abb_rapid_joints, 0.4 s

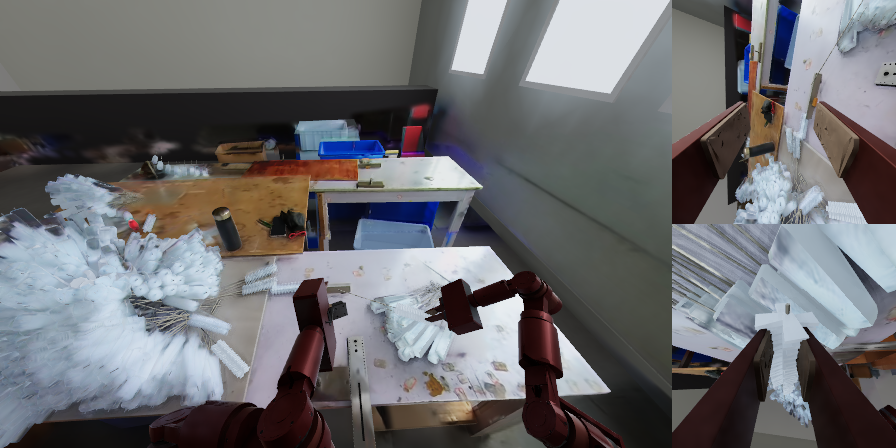R joints 137 -87 -57 -58 19 105 78, 519 -298 65, 13 61 -78, -98 19 -1, 14. L joints 46 111 -12 -101 26 109 14, 433 30 299, 87 -10 -49, -50 -18 -85, 48. Base. Camera 124 1 749, 79 1 -61, 0 -100 -1
T_ROB_R: MoveAbsJ [137.2,-86.7,-56.9,-57.9,18.8,105.2,78.0], vmax, fine, tool0;
T_ROB_R: g_MoveTo 14.3;
T_ROB_L: MoveAbsJ [45.7,110.9,-11.9,-101.4,26.0,109.4,13.8], vmax, fine, tool0;
T_ROB_L: g_MoveTo 48.3;
Set_base [0.0,0.0,0.0];

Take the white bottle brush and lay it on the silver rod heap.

T_ROB_R: MoveAbsJ [137.2,-86.7,-56.9,-57.4,18.8,104.6,77.6], vmax, fine, tool0;
T_ROB_R: g_MoveTo 0.0;
T_ROB_L: g_MoveTo 47.7;
